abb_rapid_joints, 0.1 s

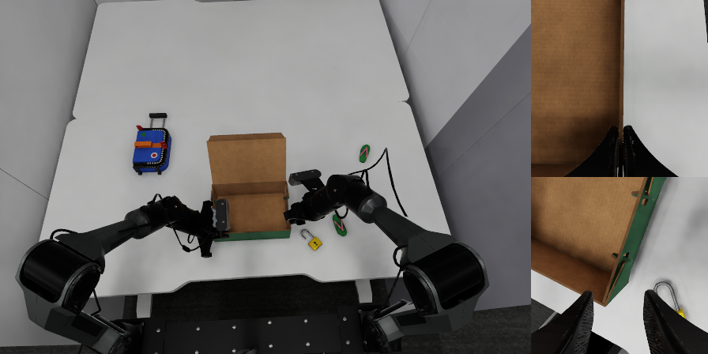R joints 22 92 -51 24 45 -12, 265 -131 114, 6 37 -93, 30 -89 -33, 34. L joints -29 100 -47 -46 34 98, 240 68 66, 0 -49 -87, -100 0 0, 3. Camera -21 -36 939, 44 -2 -90, -5 -100 -1
T_ROB_R: MoveAbsJ [21.9,91.8,-51.3,24.5,44.6,-11.9], vmax, fine, tool0;
T_ROB_R: g_MoveTo 33.6;
T_ROB_L: MoveAbsJ [-28.8,99.8,-46.9,-45.9,33.9,98.2], vmax, fine, tool0;
T_ROB_L: g_MoveTo 2.6;

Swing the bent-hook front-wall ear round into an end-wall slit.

T_ROB_R: MoveAbsJ [22.5,90.1,-48.8,26.4,45.6,-24.7], vmax, fine, tool0;
T_ROB_R: g_MoveTo 33.5;
T_ROB_L: MoveAbsJ [-29.4,100.5,-46.8,-45.7,34.3,98.9], vmax, fine, tool0;
T_ROB_L: g_MoveTo 0.0;
